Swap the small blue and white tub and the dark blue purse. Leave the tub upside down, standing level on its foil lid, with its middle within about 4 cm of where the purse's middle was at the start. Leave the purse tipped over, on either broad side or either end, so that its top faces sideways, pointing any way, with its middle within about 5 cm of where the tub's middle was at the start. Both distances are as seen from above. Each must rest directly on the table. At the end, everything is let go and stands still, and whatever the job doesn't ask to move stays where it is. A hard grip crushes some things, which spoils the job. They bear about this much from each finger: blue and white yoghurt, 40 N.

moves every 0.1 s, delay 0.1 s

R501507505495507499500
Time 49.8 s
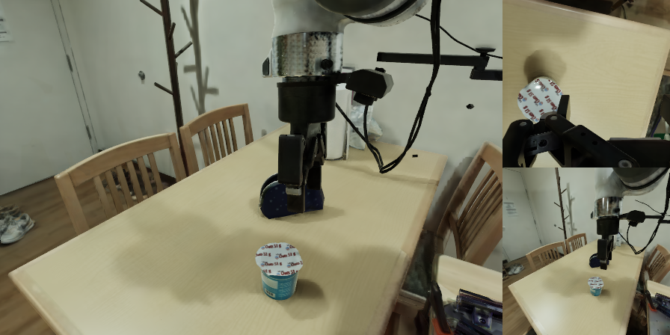C527 R519561342503598480458483411087e618464299

R502514511490513498500
R503520516486519497500
R504523520484522496500
R502523521483523495500
R499521520483523495500
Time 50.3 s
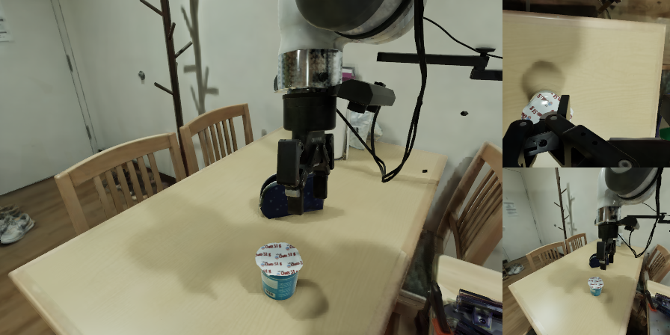C527 R522567345501595468444474422087e613463302

R497519520483523495500
R497518520482523495500
R498517520482523495500
R499517520482523495500
R499517520482523495500
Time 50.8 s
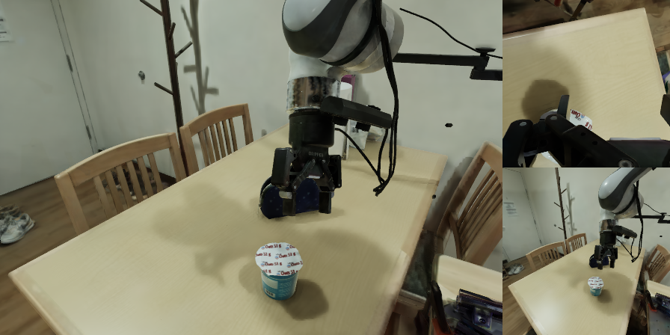C527 R522576352493586450423463447087e602462311

R499517520482523495500
R499517520481523495500
R499517521481523494500
R499517522481523494500
R499518523481522495500
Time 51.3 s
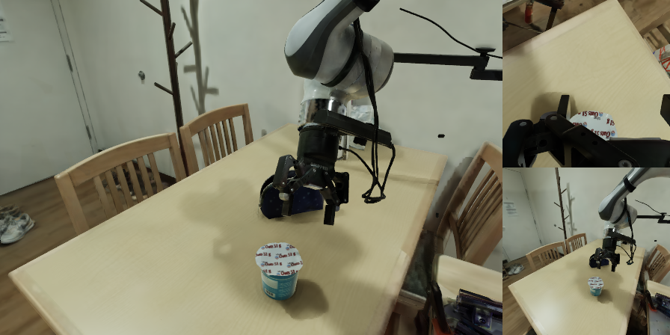C527 R524584359481575437411460479087e592464321

R498518523481522495500
R499518523481522495500
R499518523481523495500
R499518523481523495500
R499518523481523496500
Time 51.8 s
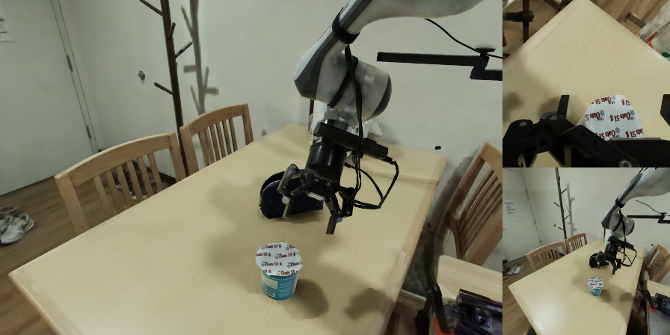C527 R525592366465563430408464514087e583469332

R499518524481522496500
R499518524481522496500
R499518525481522496500
R499518525481522496500
R499518525481522496500
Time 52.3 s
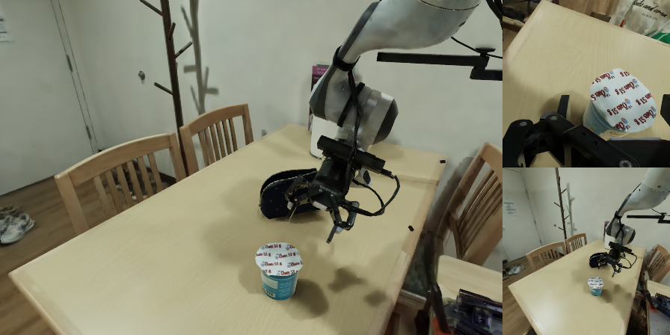C527 R525600373448550431415474546087e576475344

R499516524482521496500
R499514522483519497500
R499511519485516497500
R498505514489511498500
R497503513491509499500
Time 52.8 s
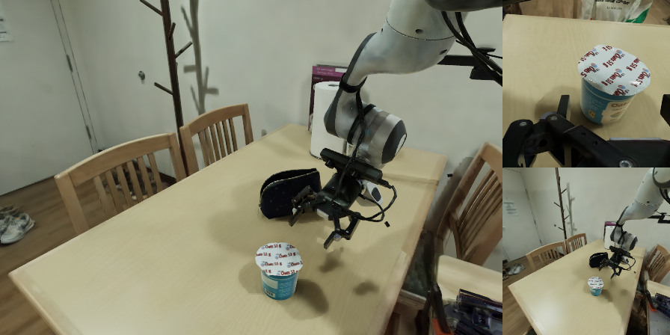C527 R526608379434541437428489568087e573483353

R497501512492508499500
R497500512492508499500
R498501512492508499500
R499502512492509500500
R499502512492509500500
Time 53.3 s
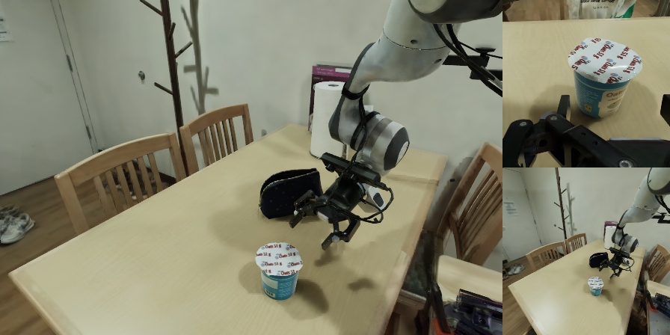C527 R526611382429538440434495575087e573485356

R499500510493506500500
R498498508495504500500
R497496506496502500500
R496494506497502501500
R496494505497502501500
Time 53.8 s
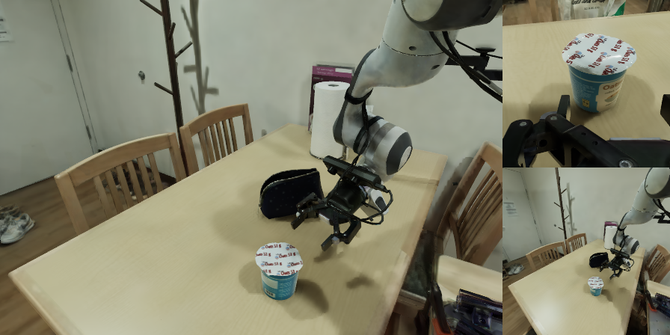C527 R527612383427537443438498578087e573487358

R496494505497502501500
R498496504
R499498503
hold
hold
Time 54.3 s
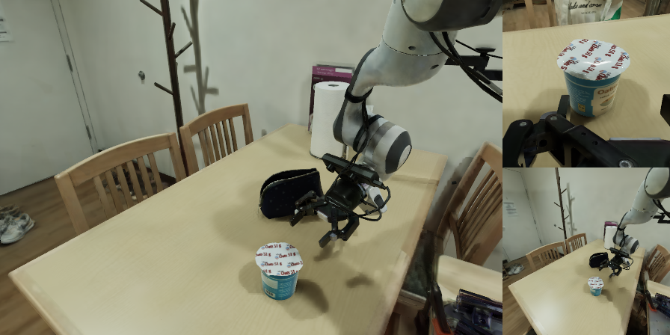C527 R526611384426535443439500579087e573487358

hold
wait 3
R495508488
R490516477
R490518474
R485524470
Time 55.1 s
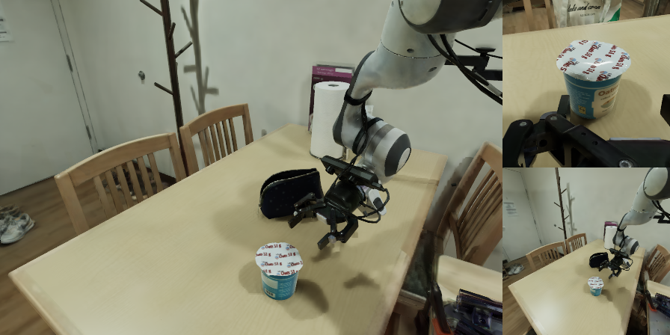C527 R525612383425533443440501580087e572488358

R483527470503499499500
R480525472504499499500
R479522474504499499500
R479519476504499499500
R481516479504499499500
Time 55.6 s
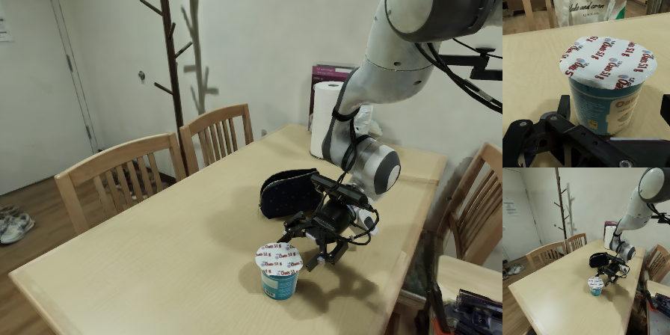C527 R517619374425532442440503580087e568491358

R488513484505499500500
R490512486505499500500
R492511487505499499500
R493511487504499499500
R494510488504499499500
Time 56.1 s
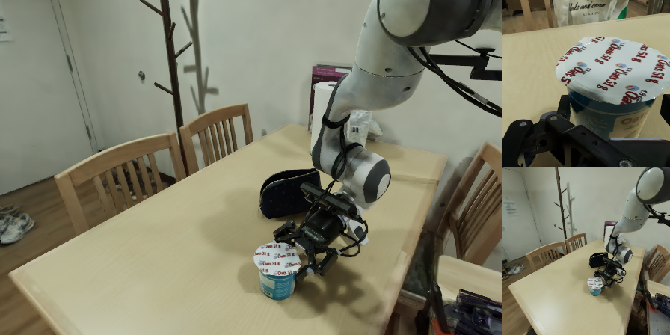C527 R511621369425532442440503580087e565492358

R495510488504499499500
R495510489504499499500
R495510489505499499500
R495510488505499499500
R497509489505499499500
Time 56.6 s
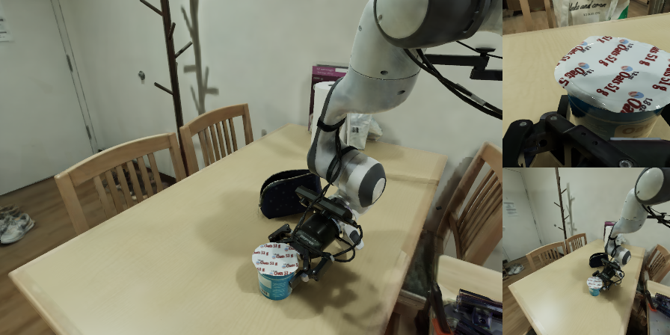C527 R508623367425532442439503580087e563492357

R499508491504499499500
R501507493504499499500
R502507494504499499500
R503507494504499499500
R503506494504499499500
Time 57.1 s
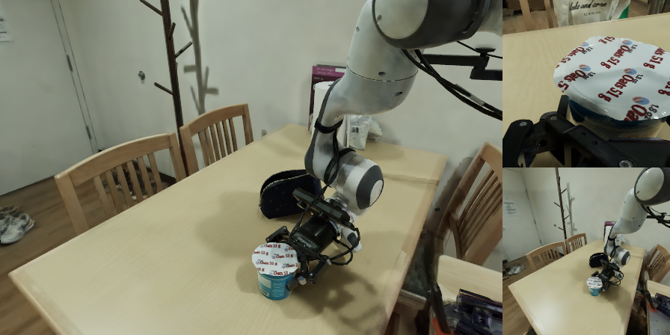C527 R507623366425532442439502579087e562492357

R502505494504500500500
R501503496503500500460
R500500497502500500460
R500498499501500500460
R500497500500500500460
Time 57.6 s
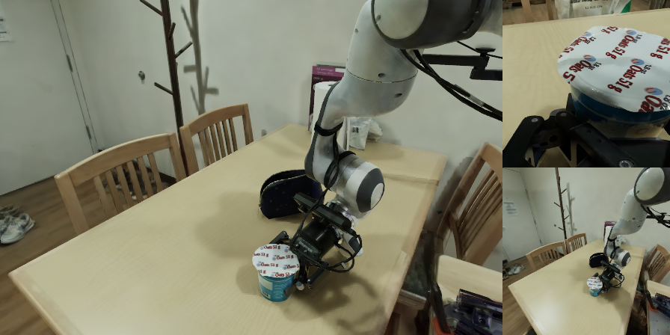C527 R508626365426534443439500579074e562492356

R500497500500500500460
R500497500500500500460
R500497500500500500460
R500497500
R500497500
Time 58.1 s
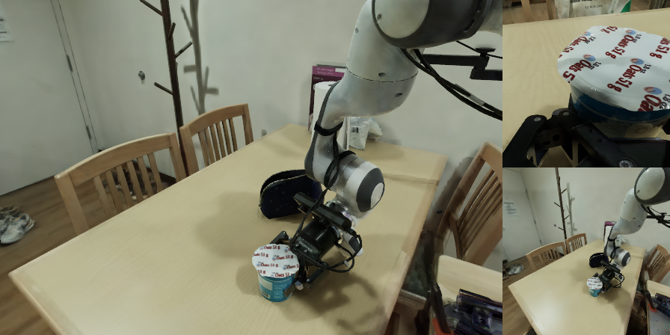C527 R508626365426535443439500579072e562492356

R500498500
hold
hold
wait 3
R498484503500500499490
R496469507500500498490
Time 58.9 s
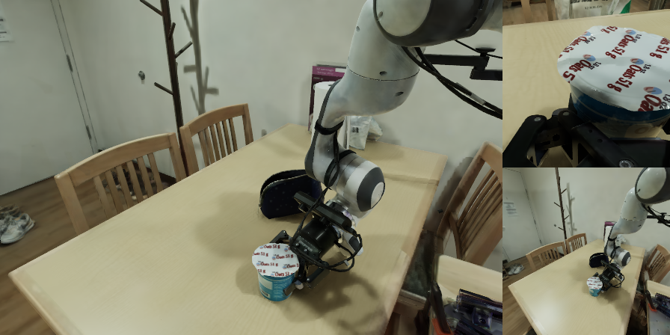C527 R508625365426535443439499579072e563491355

R492462512503501494490
R491460516504501489490
R489467519507502484490
R487474520509503480490
R486483521510503477490
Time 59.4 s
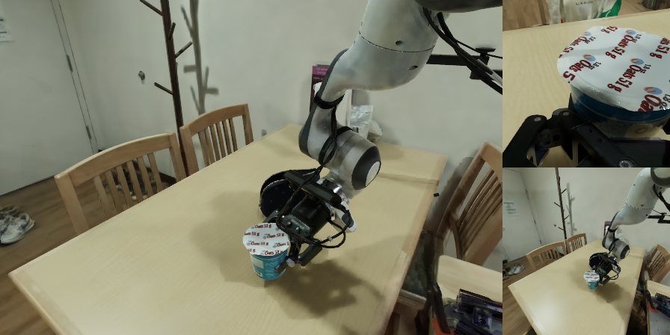C527 R503615371428545447441499581072e567482348

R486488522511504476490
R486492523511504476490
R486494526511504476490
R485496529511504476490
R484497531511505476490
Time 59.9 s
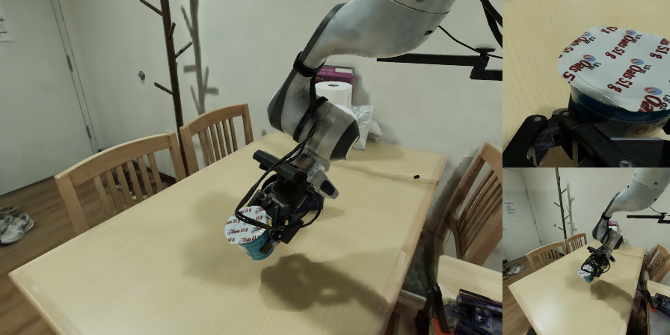C527 R497611379442571460445502583072e569474335

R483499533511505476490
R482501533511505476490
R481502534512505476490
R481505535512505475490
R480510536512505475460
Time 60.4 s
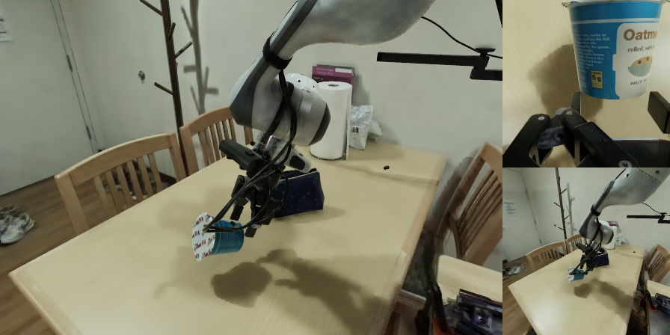C527 R491608389464590476450503587063e566474330

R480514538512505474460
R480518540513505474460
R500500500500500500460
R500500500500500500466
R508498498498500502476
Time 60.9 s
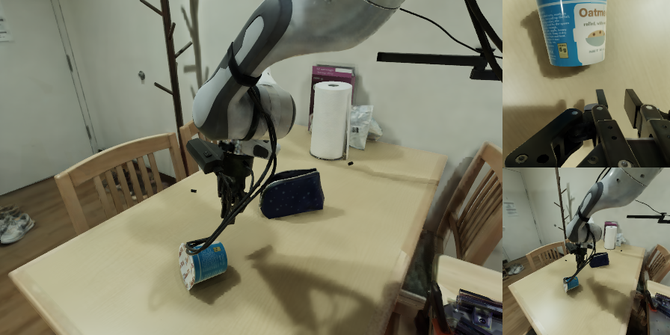C527 R484608395482598489455502589019e558477327

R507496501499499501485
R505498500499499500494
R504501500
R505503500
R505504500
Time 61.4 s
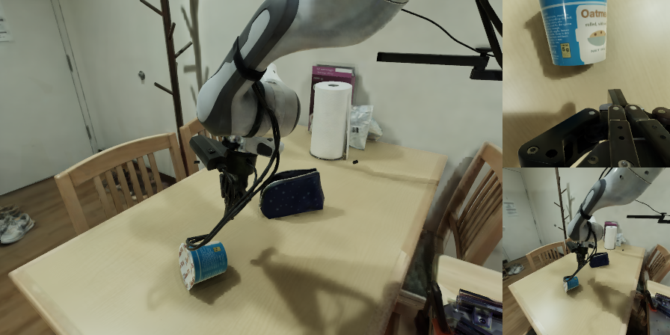C527 R484606395480597489456502590000e560476327

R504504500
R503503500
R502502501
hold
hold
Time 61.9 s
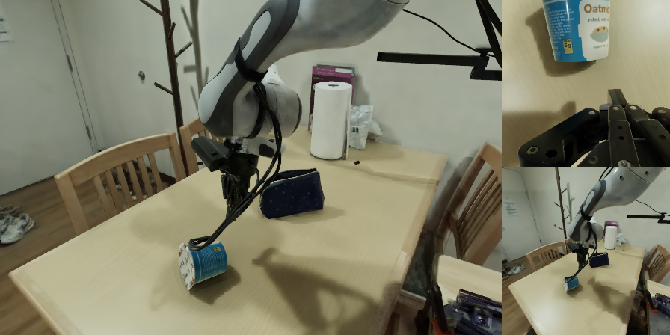C527 R486607395481597488455502589000e560476327

hold
hold
hold
R498500501
R498500501
R499500498497499507540
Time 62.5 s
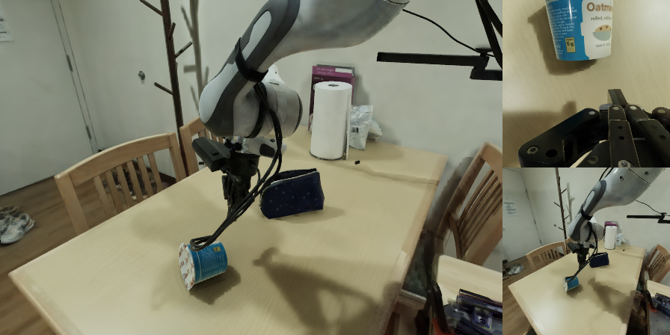C527 R486607395481597487455503589000e560476327

R500500495494498514540
R502500492491498519540
R506500489489498521540
R507498487489498522540
R505495485489498523540
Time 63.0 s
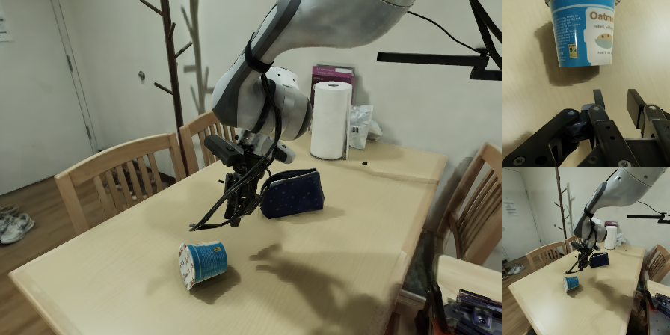C527 R486608394465591478452503588033e562476331

R504494484490498523540
R504494483490499522540
R504495486493500516532
R504497486493500516523
R503498486492499516515
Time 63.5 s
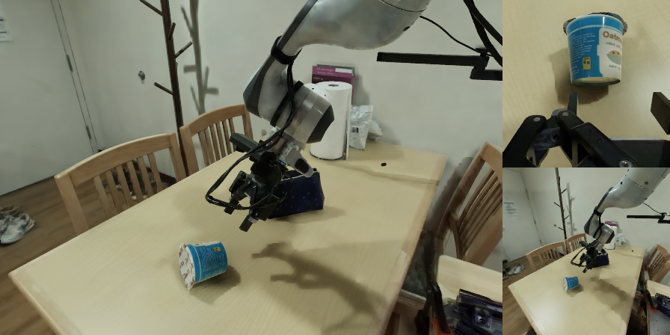C527 R487606391444575465449501586077e565477337

R503500487493499513506
R504503492495500508500
R503505494498501503500
R500504494
R499504494
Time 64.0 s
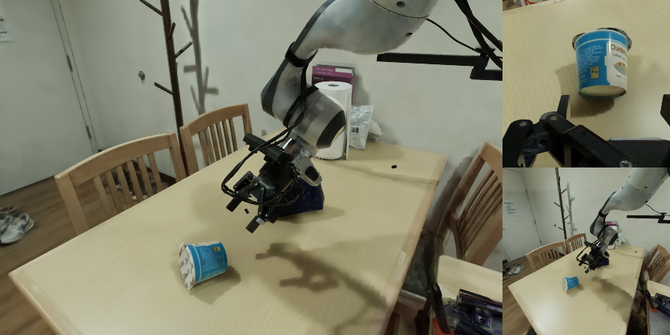C527 R488605389435564459447500585087e567478340

R499503494
R501503496
R502504497
R503503499
R502502500
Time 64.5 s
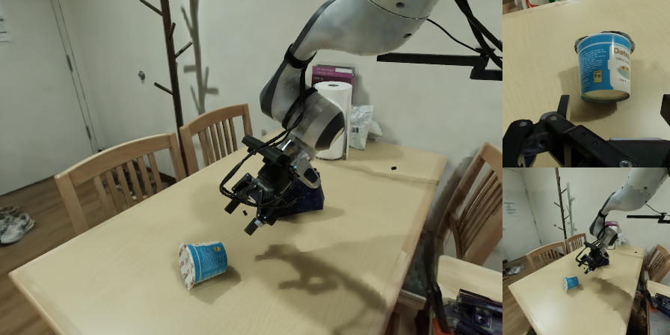C527 R488605387435563459447500585087e567478340

hold
hold
hold
R500498500
R500498500
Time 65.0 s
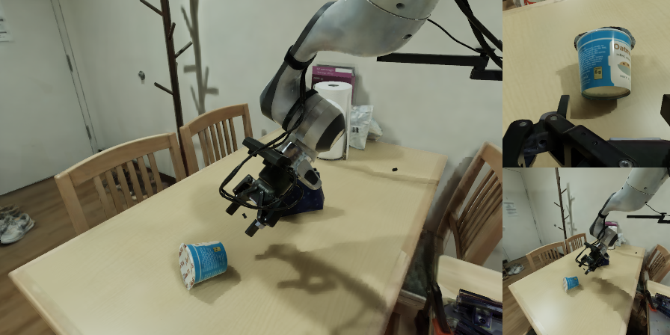C527 R488606388435564460448500585087e567478340

R500498500
R500498500
R501498500
hold
hold
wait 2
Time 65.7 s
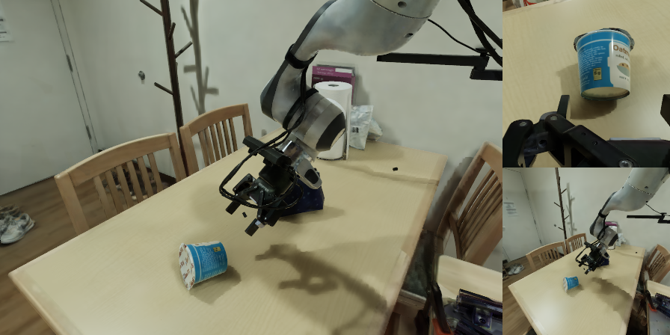C527 R488606388435564460448500585087e567478340

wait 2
R492512495
R484524491
R483526490
R478535489
R475540489
R479533494
R477532495
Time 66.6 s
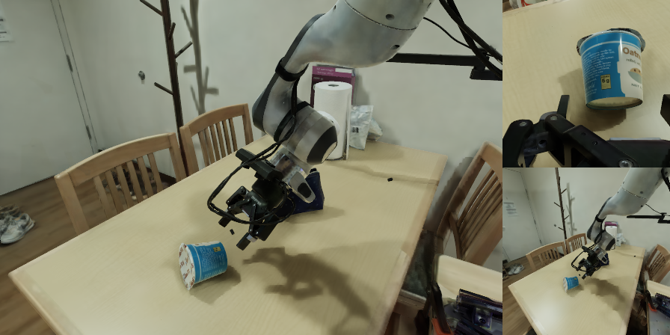C527 R483612382434564460449501586087e563480340

R477530497
R478526498
R479525498
R480524498
R482522499
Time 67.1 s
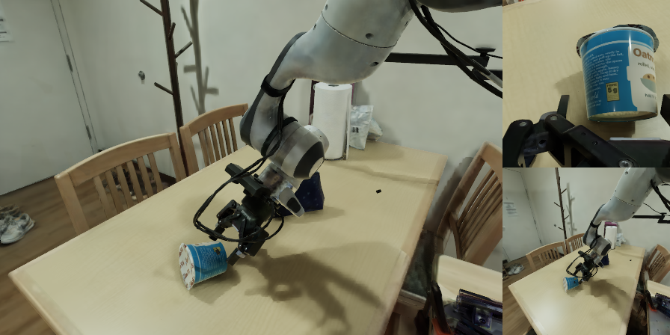C527 R477619379434564460449502586087e558484342

R484520500
R485519501
R486518500
R487518500
R487518499
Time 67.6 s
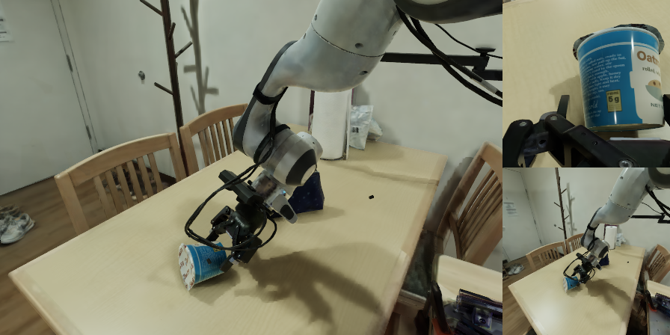C527 R474622377434564460449502586087e556486343

R488517500
R489515501
R491514502
R492512502
R493512503
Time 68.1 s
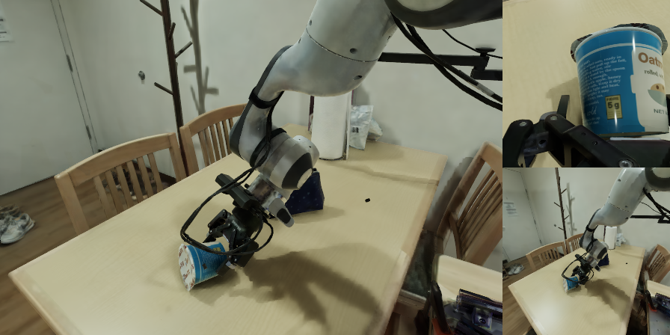C527 R473624376434564460449502586087e554488343

R493511503
R493511503
R494511502501499500460
R496508502501499500460
R498505501500500500460
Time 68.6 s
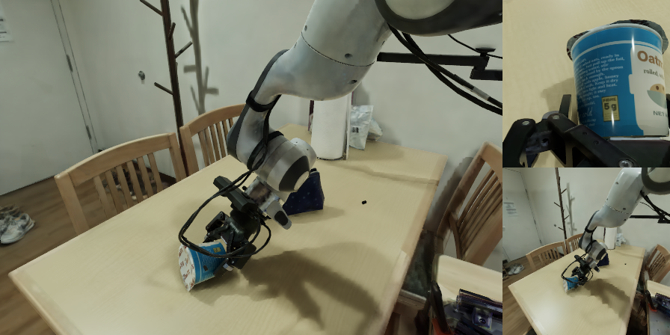C527 R471626377435564460448501586080e553489343

R500501501500500500460
R502501500500500499460
R502501500500500499460
R502501500500500499460
R502501500
